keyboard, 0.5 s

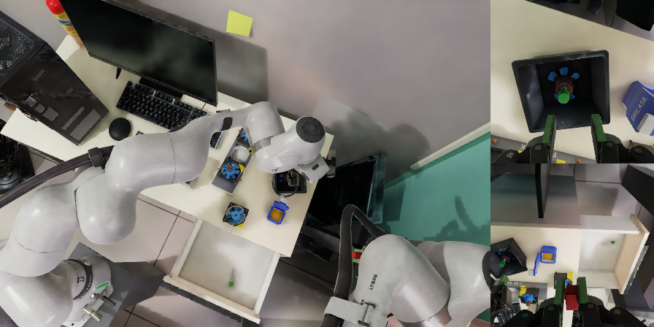R 289 821 5, -25 96 8, -30 0 -95, 12. L 158 1017 272, 2 100 -3, -8 -3 -100, 35. Camera 1147, 1 96 29, 100 -1 0

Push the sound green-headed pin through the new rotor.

R> x12
